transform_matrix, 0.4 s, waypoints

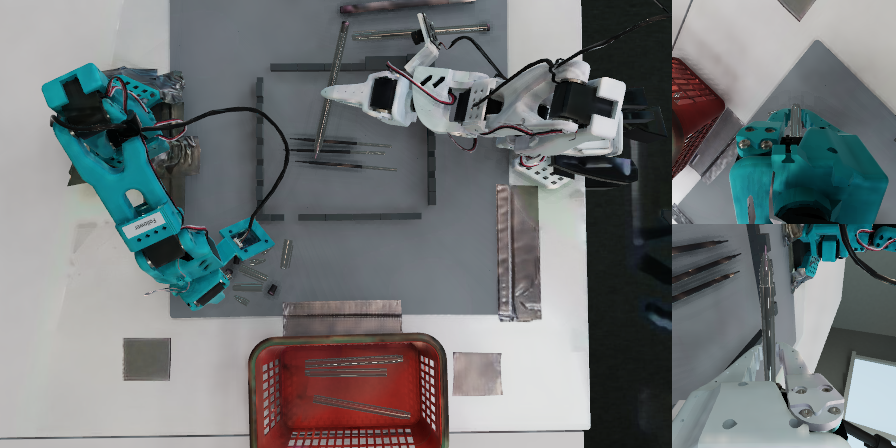R 37 8 67, 14 91 -39, 6 39 92, 8. L -195 125 42, -31 -14 -94, 68 66 -32, 9. Camera -117 -19 865, 1 2 -100, 5 -100 -2
right matrix: -0.988 0.060 0.144 0.037 0.156 0.388 0.909 0.008 -0.001 0.920 -0.392 0.067; gripper: 0.008
left matrix: -0.668 0.677 -0.309 -0.195 0.736 0.663 -0.136 0.125 0.113 -0.318 -0.941 0.042; gripper: 0.009

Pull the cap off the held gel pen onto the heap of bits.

right matrix: -0.988 0.061 0.144 0.034 0.157 0.388 0.908 0.009 -0.001 0.920 -0.392 0.067; gripper: 0.000
left matrix: -0.653 0.700 -0.289 -0.199 0.749 0.652 -0.114 0.133 0.108 -0.291 -0.951 0.030; gripper: 0.000
